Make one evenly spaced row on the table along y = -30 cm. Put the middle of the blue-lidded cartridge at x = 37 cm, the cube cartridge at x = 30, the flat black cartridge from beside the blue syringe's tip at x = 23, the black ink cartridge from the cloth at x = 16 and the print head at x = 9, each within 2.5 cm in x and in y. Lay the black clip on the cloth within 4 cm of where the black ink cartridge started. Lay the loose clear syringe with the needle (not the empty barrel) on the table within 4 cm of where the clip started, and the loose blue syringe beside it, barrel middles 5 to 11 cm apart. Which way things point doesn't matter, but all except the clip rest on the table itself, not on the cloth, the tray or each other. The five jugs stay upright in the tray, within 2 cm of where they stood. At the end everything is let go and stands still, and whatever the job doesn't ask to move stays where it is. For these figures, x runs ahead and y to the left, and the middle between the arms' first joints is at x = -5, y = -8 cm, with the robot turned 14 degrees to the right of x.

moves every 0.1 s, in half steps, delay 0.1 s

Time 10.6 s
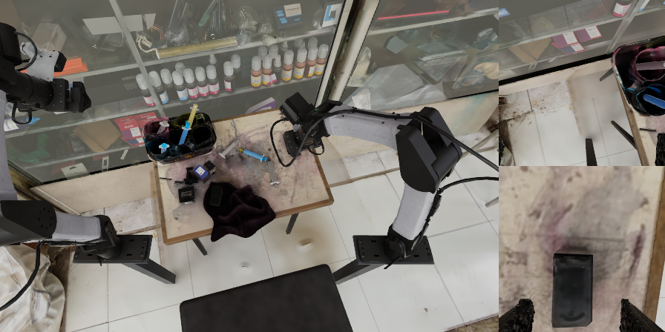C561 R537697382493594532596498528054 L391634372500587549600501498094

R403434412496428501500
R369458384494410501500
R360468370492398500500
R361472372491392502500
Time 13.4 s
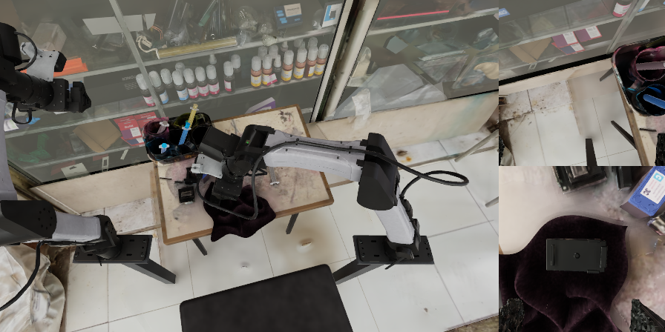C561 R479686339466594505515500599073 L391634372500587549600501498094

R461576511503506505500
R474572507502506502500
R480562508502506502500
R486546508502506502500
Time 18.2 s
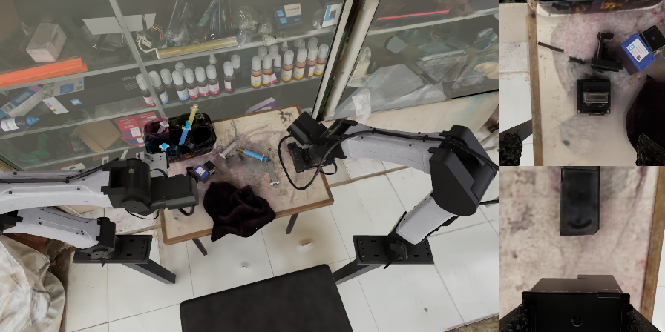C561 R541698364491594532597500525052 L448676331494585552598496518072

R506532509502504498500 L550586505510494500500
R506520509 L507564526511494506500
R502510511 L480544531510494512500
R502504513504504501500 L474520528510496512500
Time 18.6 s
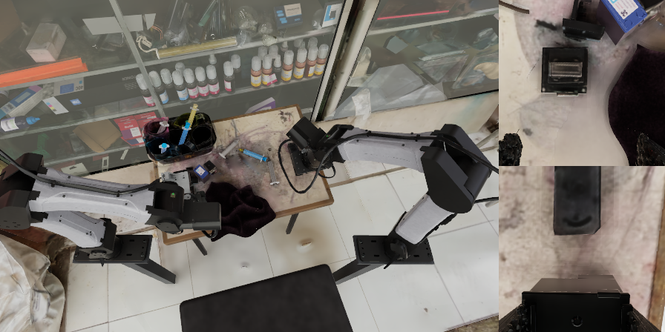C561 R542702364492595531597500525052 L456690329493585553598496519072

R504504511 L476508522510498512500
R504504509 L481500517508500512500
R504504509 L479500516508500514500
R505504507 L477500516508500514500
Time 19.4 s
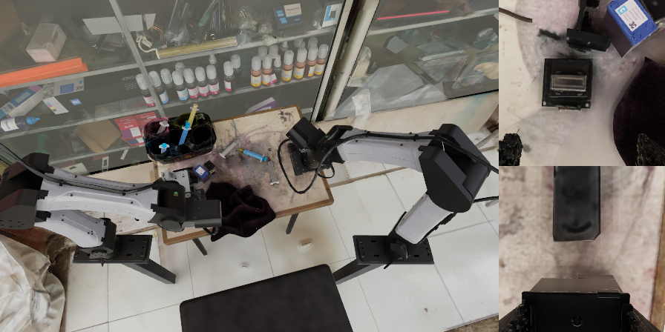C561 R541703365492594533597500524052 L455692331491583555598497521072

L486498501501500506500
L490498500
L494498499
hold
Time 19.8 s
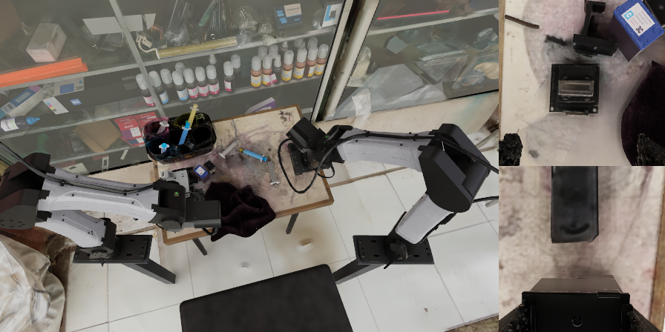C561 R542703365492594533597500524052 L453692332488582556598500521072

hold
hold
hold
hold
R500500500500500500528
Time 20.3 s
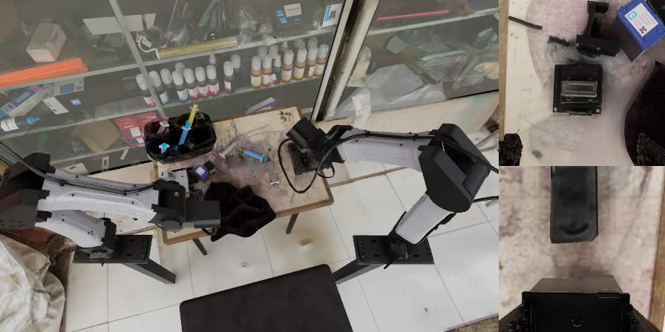C561 R542703365492594533597500524052 L453692332487582556598501521072

R500500500500500500528
R500500500500500500516
hold
hold
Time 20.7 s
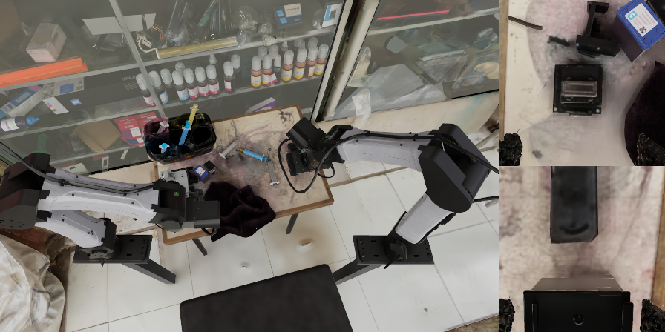C561 R542703365492594533597500524079 L453692332487582556598501521072

hold
R512468488497498495500 L512518512501504494500
R525438476492496490500 L523536527502508490500
R525386476495484495500 L519552538502508490500
R518338479500474500500 L516558544502508490500
R541336485507456507500 L515552541503506493500
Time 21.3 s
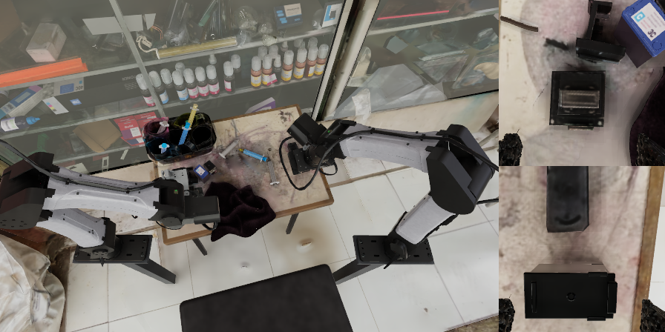C561 R543699364495595531597498524079 L452696334488582556598500521072

R570358483507440507500 L513548537503506494500
R617420473502430500500 L513540531503506494500
R636462469499420496500 L509534526503504496500
R645498462493422495500 L506526520
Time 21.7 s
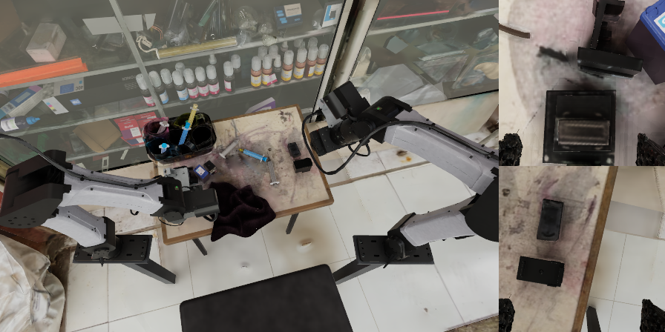C561 R557673369483591539591499542079 L450704340487582555598501521072

R642512462489426494500 L503522515502502498500
R616506467490442500500 L504516511
R595498471493456505500 L506512509
R560492475496472509500 L509508508
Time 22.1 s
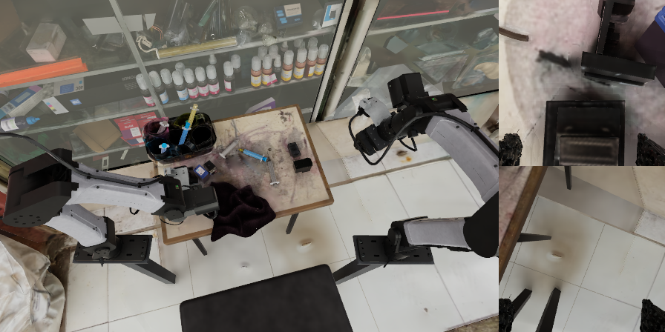C561 R586675370483593533583495556079 L449706341487582555598502521072

R536486482498484510500 L507506505
R503484484498486512500 L507506505
R484484487500486512500 L507506505
R476484487500486512500 L505506505
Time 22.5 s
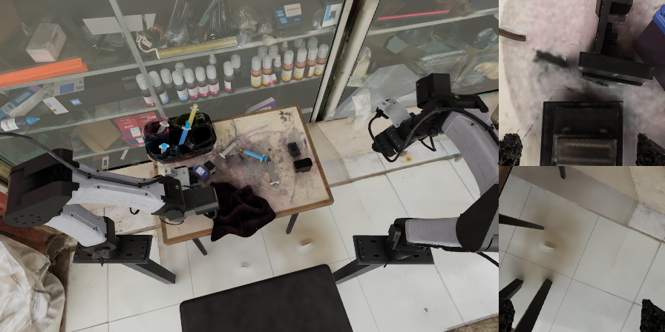C561 R596675369483594531581495558079 L450707342487582555598501521072

R476484489500490512500 L505502505
R476484489500490512500 L504500503
R476484489500492512500
R479484492500492510500
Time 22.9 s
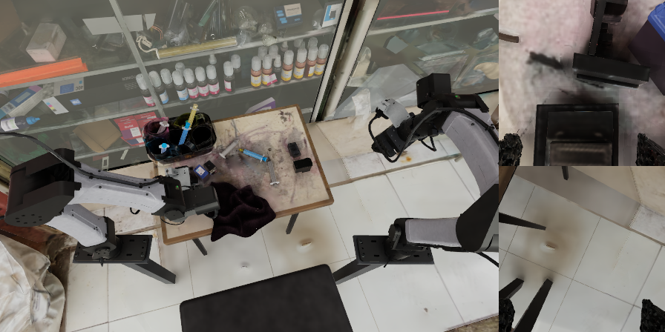C561 R595675369481593531580496560079 L450707342488582556598500520072

R485486493500494508500
R489490496501496504500
R494494497
R498496498
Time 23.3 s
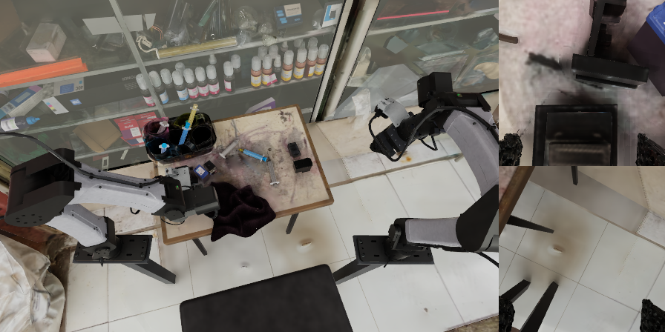C561 R593673368477593530578499562079 L450707342488582556598500520072

hold
hold
hold
hold
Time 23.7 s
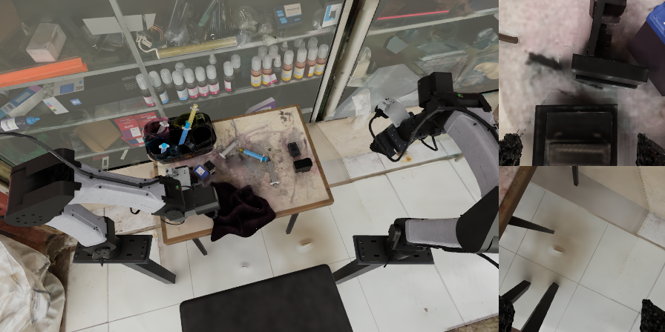C561 R593673368477592530578499562079 L450707342488582556598500520072

hold
hold
L500500500500500500469
L500500500500500500469
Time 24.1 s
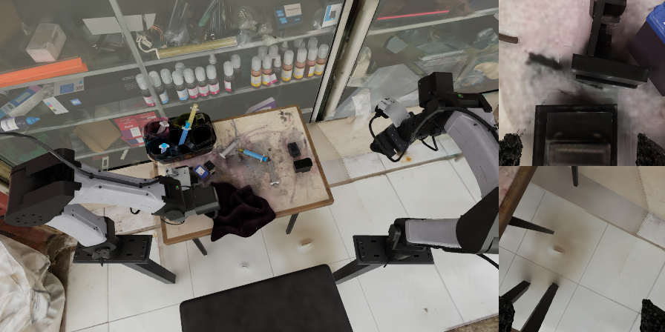C561 R593673368477592530578499562079 L450707342488582556598500520064

L500500500500500500484
L500500500500500500493
L500500500500500500493
L500500500500500500493
L487466495497502506490
L475432491496504509490
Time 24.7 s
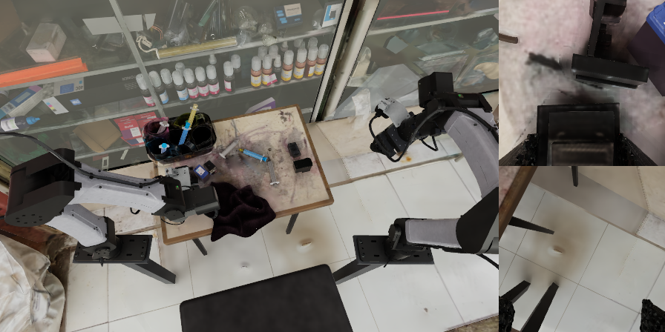C561 R593673368477592530578499562079 L450707342488582556598500520048

L495408493496514509490
L525392497497524504490
L587410500498544500490
L634430501499558496490
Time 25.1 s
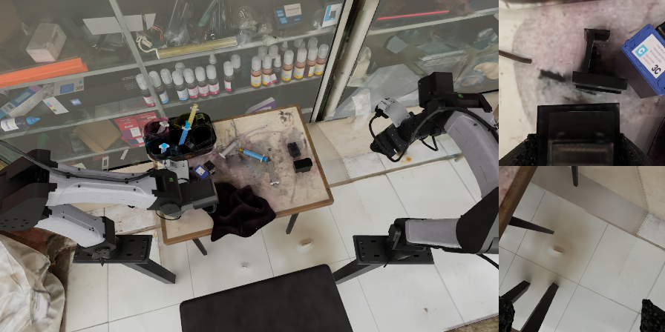C561 R593673368477592530578499562079 L452696343490582557599502515048

L678456497497578495490
L705478492497592495490
L714488489497604493490
L720484487498610489490
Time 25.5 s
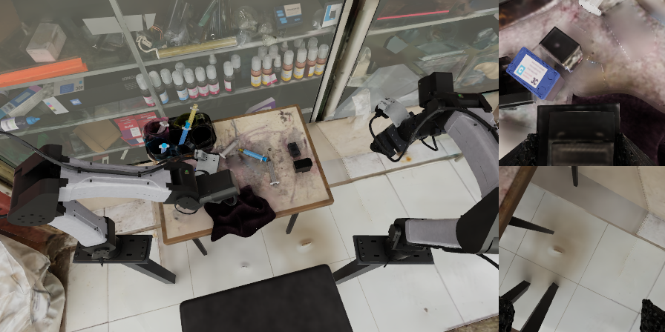C561 R593673368477592530578499562079 L473691344506582556598506481048

L719478482498614487490
L717476482498616487490
L709478480496614487490
L699480482494608489490
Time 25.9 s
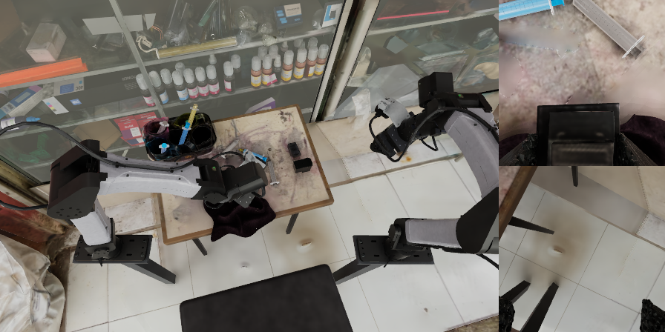C561 R593673368477592530578499562079 L501693343530585543576507435048

L695478490494596487490
L695476492495588485490
L680488493497572481490
L662502496497558481490
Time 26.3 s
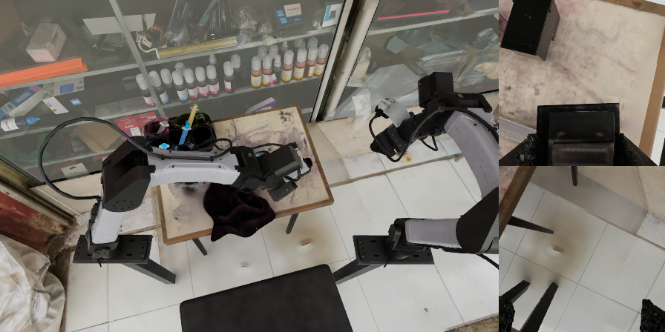C561 R593673368477592530578499562079 L530694345546585526543505410048

L609528496497540483490
L572546497497526483490
L537544497496516487490
L533534498497510485490
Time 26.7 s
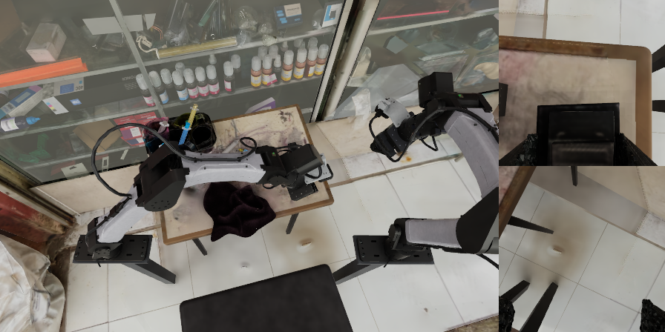C561 R593673368477592530578499562079 L544702346551584518527504404048

L527524495495508485490
L523520494494506487490
L523508494494506487490
L525502495494506487490
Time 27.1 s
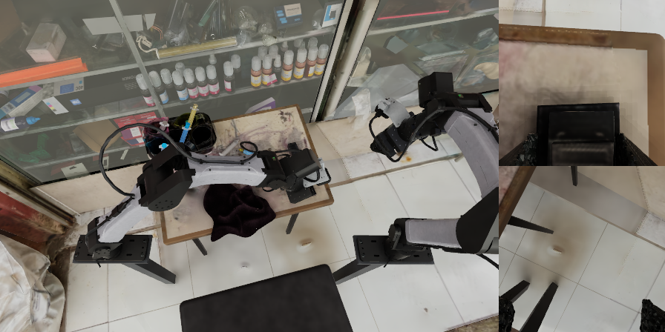C561 R593673368477592530578499562079 L544707346550585518526505404048

L523502494494506487490
L523504494494506487490
L523502494494506489490
L522502494494506489490
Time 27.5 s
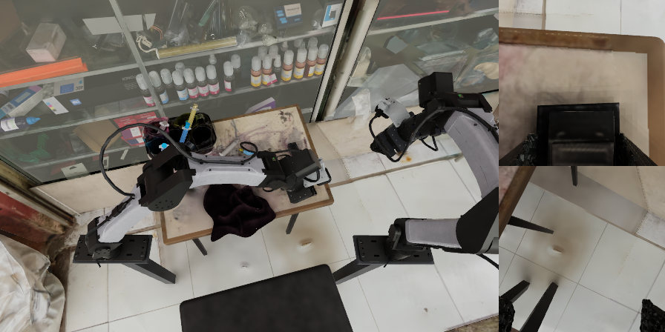C561 R593673368477592530578499562079 L544707346551584518526505404048

L518502493494506491490
L513502494495506493490
L509500496
L505500497
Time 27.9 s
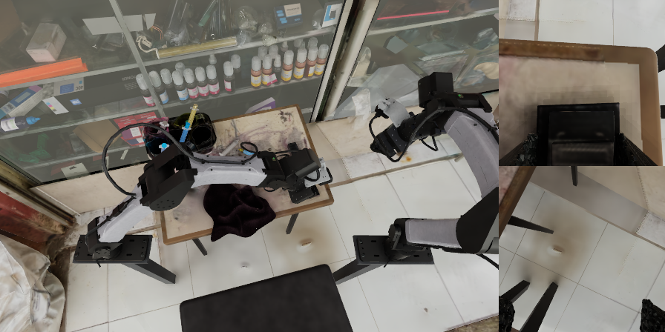C561 R593673368477592530578499562079 L547707345555582515525501403048

hold
hold
hold
hold
L500500500500498500515
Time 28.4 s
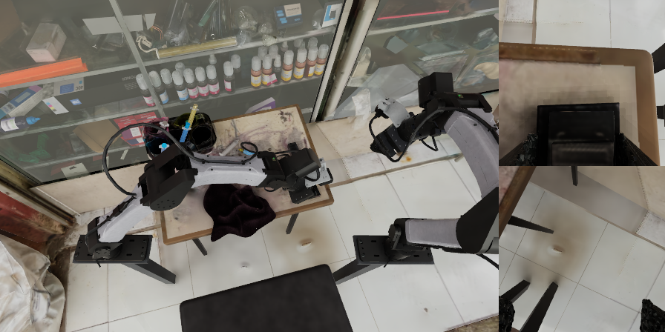C561 R593673368477593530578499562079 L547707345556582514523500403048

L500500500500498500515
L500500500500498500511
hold
L500496500
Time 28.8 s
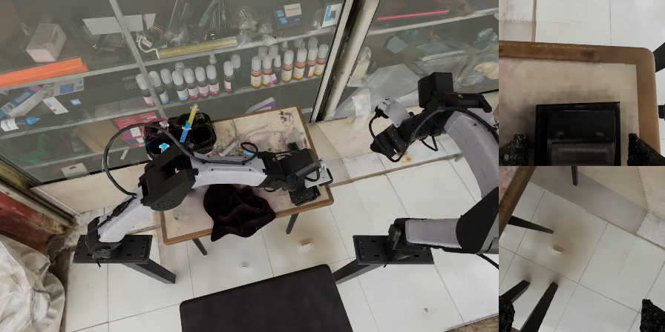C561 R593673368477593530578499562079 L547708345556582514523500403062

L500496500
L490466498500498502500
L483436495499498506500
L486374501502496498500
L493310507505492487500
L472274519510486469500
L448258529514482458500
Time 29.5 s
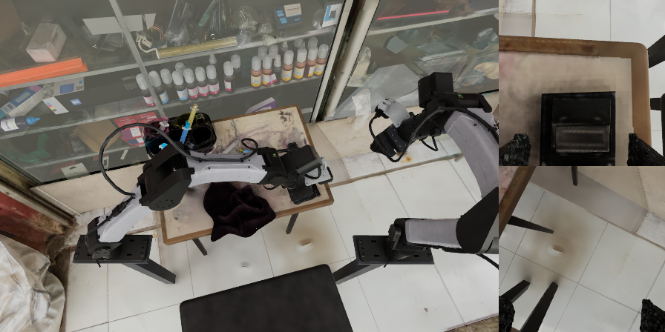C561 R593673368477593530578499562079 L545701345554583513524500403062

L394316535513474464500
L366384544512468470500
L343450546508462481500
L339476543505460487500
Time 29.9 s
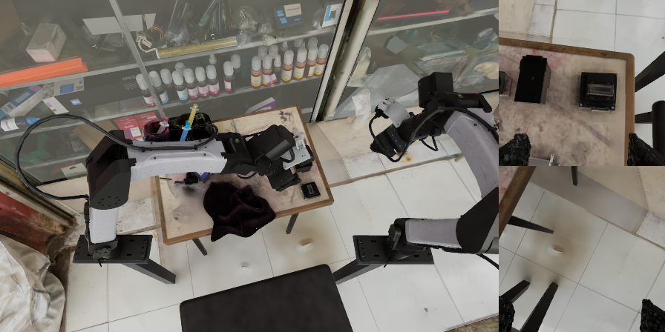C561 R593673368477593530578499562079 L527681347561576521533500406062

L342470539507462485500
L344456538510462481500
L345452534512466482500
L345458532511468484500
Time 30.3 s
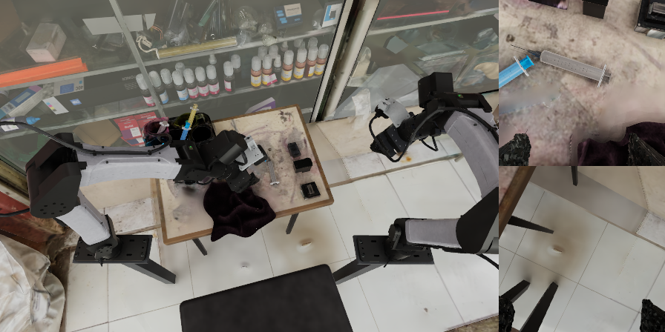C561 R593673368477593530578499562079 L501686350555578529547499412062

L350472529510474488500
L351486525510478492500
L374498523507484495500
L394506521507490497500
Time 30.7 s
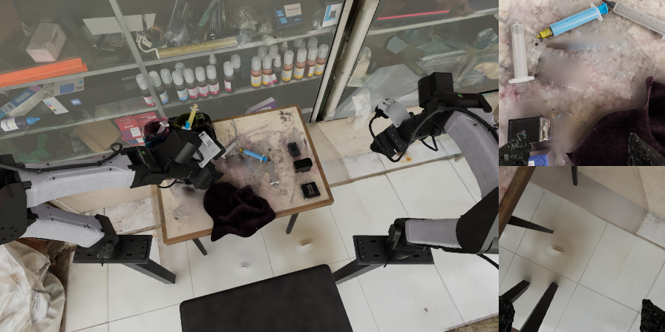C561 R593673368477593530578499562079 L472686354551576541563500422062

L431516511504496501500
L452526505502498502500
L482508501
L495490503505502495500
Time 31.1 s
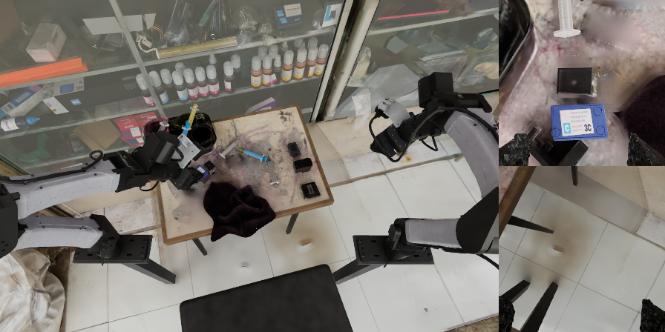C561 R593673368477593530578499562079 L458693356545579542568500427062

L505478505507502493500
L505478505507502493500
L503478505507502495500
L503480505507502495500
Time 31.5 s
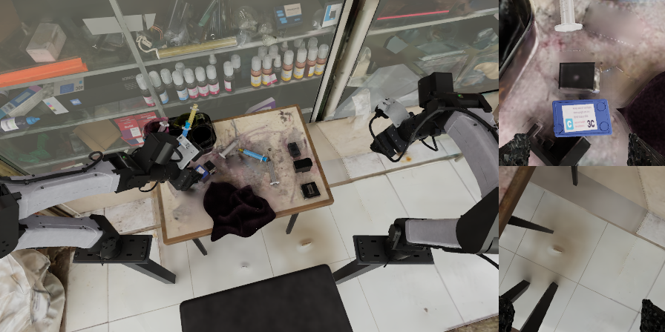C561 R593673368477593530578499562079 L458693356545579542568500427062

L503480505507502495500
L503482505505502495500
L502488502
L500494500
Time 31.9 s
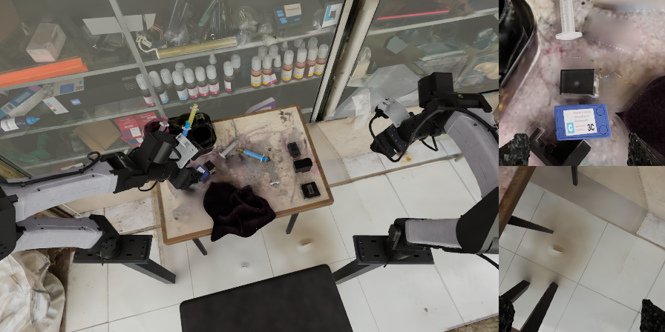C561 R593673368477593530578499562079 L458691357547577543567501426062

L500498500
hold
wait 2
L519508516505498497500
L540514534510496492500
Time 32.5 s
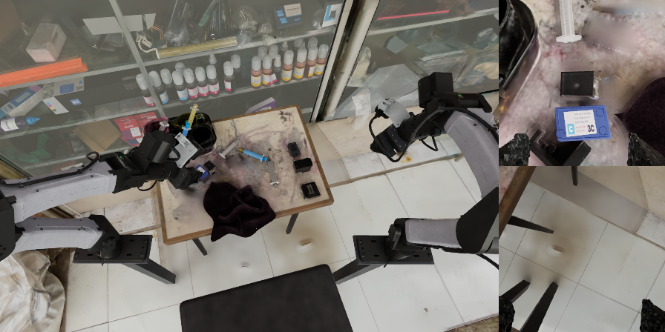C561 R593673368477593530578499562079 L458691357548576543567500426062

L548536538507496493500
L544554535505494497500
L536554527502496498500
L530550522500496500500
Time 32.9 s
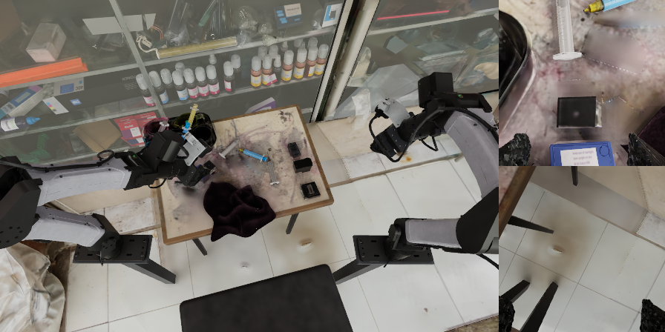C561 R593673368477593530578499562079 L464696362550574545567500426062

L523544517
L520540514500496502500
L515534509497496504500
L509532504497496506500
